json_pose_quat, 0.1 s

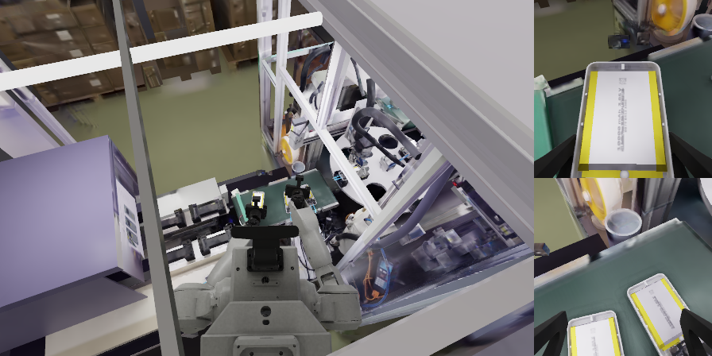R 675 -175 297, 79 -11 -60, -13 -99 0, 89. L 577 53 269, 86 -6 -50, -8 -100 -1, 68. Camera -107 -3 1599, 54 0 -84, 1 -100 0
{"right": {"position": [0.675, -0.175, 0.297], "rotation": [0.031, 0.892, -0.059, 0.447], "gripper": 0.089}, "left": {"position": [0.577, 0.053, 0.269], "rotation": [0.016, 0.866, -0.036, 0.498], "gripper": 0.068}}

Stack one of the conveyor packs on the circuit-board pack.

{"right": {"position": [0.685, -0.182, 0.303], "rotation": [0.017, 0.883, -0.047, 0.467], "gripper": 0.090}, "left": {"gripper": 0.049}}
